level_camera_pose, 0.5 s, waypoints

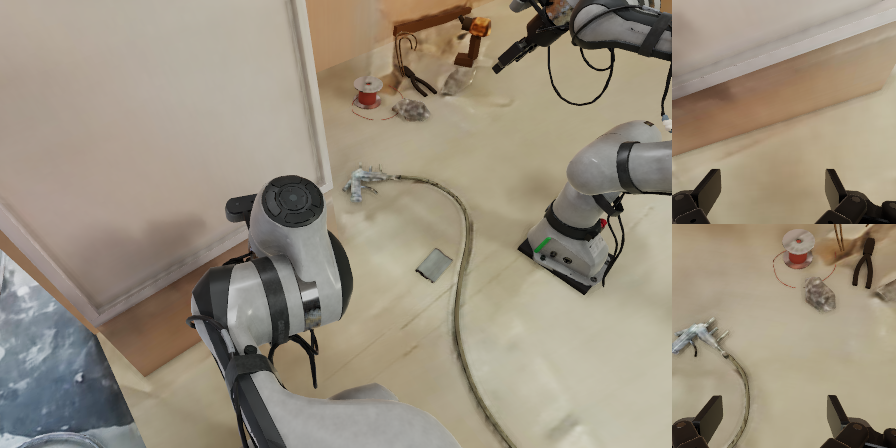R 444 546 983, -32 88 36, 76 1 65, 90. L -128 642 408, -23 92 33, 93 11 35, 90. Camera 945, 0 78 63, 100 0 0
R611637496468588536576501565090 L468660352477592533593511535090

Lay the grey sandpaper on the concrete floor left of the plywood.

L506683373495598519597510476090
